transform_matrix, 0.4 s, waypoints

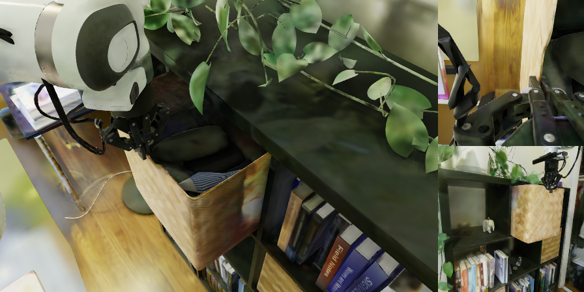R 457 104 427, -3 -3 -100, 100 -3 -3, 6. Camera 300 -300 906, 43 50 -75, 75 -66 0
matrix: 0.031 0.999 -0.034 0.457 0.999 -0.032 -0.032 0.104 -0.033 -0.033 -0.999 0.427; gripper: 0.006

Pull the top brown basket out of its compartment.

matrix: 0.029 1.000 0.007 0.427 1.000 -0.029 -0.002 0.102 -0.002 0.007 -1.000 0.416; gripper: 0.020
